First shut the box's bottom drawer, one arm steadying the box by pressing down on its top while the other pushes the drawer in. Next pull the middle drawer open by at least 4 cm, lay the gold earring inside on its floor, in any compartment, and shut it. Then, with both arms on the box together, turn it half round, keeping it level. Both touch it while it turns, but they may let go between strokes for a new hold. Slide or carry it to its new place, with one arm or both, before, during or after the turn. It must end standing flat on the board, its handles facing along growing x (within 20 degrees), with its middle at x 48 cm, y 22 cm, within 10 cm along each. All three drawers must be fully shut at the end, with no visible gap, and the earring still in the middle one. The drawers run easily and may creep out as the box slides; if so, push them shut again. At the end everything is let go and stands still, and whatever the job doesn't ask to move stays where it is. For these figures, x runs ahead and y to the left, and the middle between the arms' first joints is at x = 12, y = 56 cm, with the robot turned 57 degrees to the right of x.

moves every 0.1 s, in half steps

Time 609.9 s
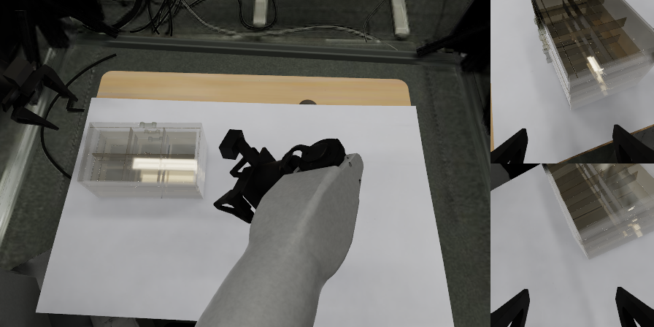C566 R487653304426567509535528589073e479586207 L404656346575559471464501407072e280557385

hold
hold
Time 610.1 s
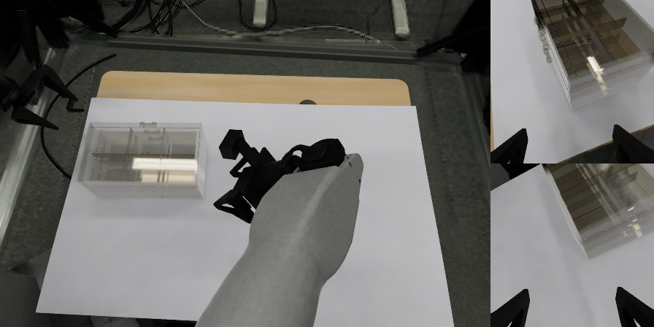C566 R487653304426567509535528589073e479586207 L404656346575559471464501407072e280557385

hold
hold
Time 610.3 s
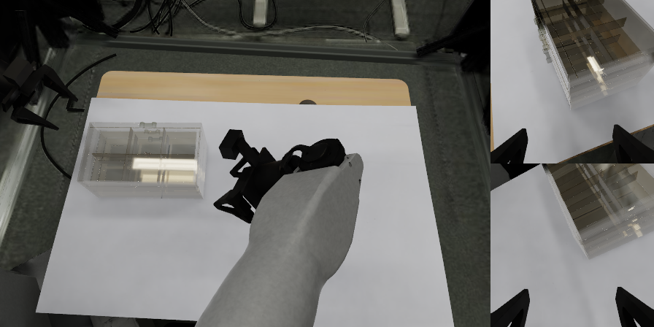C566 R487653304426567509535528589073e479586207 L404656346575559471464501407072e280557385

done
